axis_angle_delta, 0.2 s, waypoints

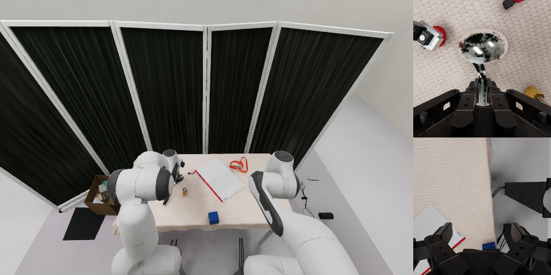R 332 -254 306, 0 -1 -100, -100 1 0, 85. L 515 274 54, 1 0 -100, -32 -95 -1, 10. Camera -106 30 1158, 70 3 -71, 7 -100 2

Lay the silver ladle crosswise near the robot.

left position: -0.6 -0.1 3.0; rotation: -0.21 0.98 -0.01 0.7; gripper: 0.0
